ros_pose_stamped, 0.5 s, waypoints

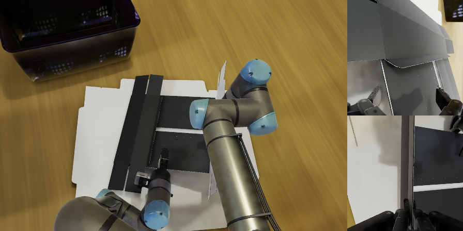R 542 -353 246, 1 3 -100, 22 97 3, 4. L 460 -161 71, 79 -18 -59, 57 -14 81, 85. Camera 136 -5 1114, 43 -18 -88, -8 -98 16
right_pose: {position: {x: 0.5417, y: -0.3530, z: 0.2460}, orientation: {x: 0.111, y: 0.994, z: 0.016, w: 0.004}}
right_gripper: {position: 0.0035}
left_pose: {position: {x: 0.4601, y: -0.1611, z: 0.0706}, orientation: {x: 0.699, y: 0.553, z: 0.282, w: 0.355}}
left_gripper: {position: 0.0852}

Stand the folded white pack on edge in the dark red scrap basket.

right_pose: {position: {x: 0.5414, y: -0.3544, z: 0.2415}, orientation: {x: 0.111, y: 0.994, z: 0.014, w: 0.006}}
right_gripper: {position: 0.0000}
left_pose: {position: {x: 0.4861, y: -0.1669, z: 0.0692}, orientation: {x: 0.694, y: 0.550, z: 0.287, w: 0.364}}
left_gripper: {position: 0.0849}
